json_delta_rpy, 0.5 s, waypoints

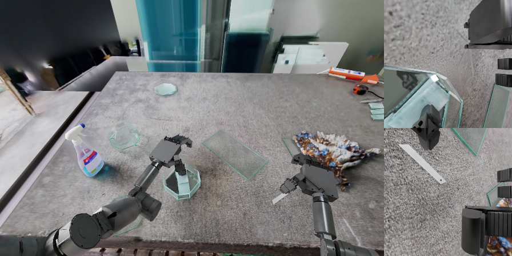R 445 -405 71, 32 20 -93, -63 78 -5, 121, tips -60 -29 152, -100 -166 147, -76 -187 143, -6 -90 65. L 572 54 37, -2 -35 -94, 100 -2 -1, 123, tips -61 50 146, -92 188 127, -70 213 122, -11 105 32. Base. Camera 58 1 730, 73 0 -69, 0 -100 -1

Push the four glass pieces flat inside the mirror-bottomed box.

{"right": {"position": {"x": 0.0, "y": -0.1, "z": 0.1}, "rotation": {"roll": -0.1, "pitch": -0.1, "yaw": 0.0}, "grip": 1.00, "thumb": {"thumb_x": 0.1, "thumb_y": -0.2, "thumb_z": 0.0}, "index": {"index_x": 0.3, "index_y": 0.5, "index_z": 0.1}, "middle": {"middle_x": 0.3, "middle_y": 0.5, "middle_z": 0.1}, "ring": {"ring_x": -0.1, "ring_y": 0.2, "ring_z": -0.7}}, "left": {"position": {"x": 1.2, "y": 1.7, "z": 31.4}, "rotation": {"roll": -0.2, "pitch": 0.0, "yaw": 0.0}, "grip": 0.96, "thumb": {"thumb_x": -0.6, "thumb_y": 0.0, "thumb_z": 0.1}, "index": {"index_x": 0.1, "index_y": -0.1, "index_z": 0.0}, "middle": {"middle_x": 0.1, "middle_y": -0.1, "middle_z": 0.1}}}
